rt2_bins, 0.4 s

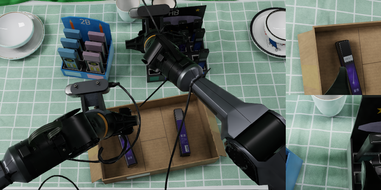R 485 -12 127, 66 7 -74, 12 -99 0, 22. L 230 78 174, 38 -15 -91, 7 -98 19, 63. Camera 4 -2 851, 39 2 -92, 1 -100 -1

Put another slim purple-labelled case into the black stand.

0 124 127 137 128 128 128 160 128 128 128 128 128 128 92
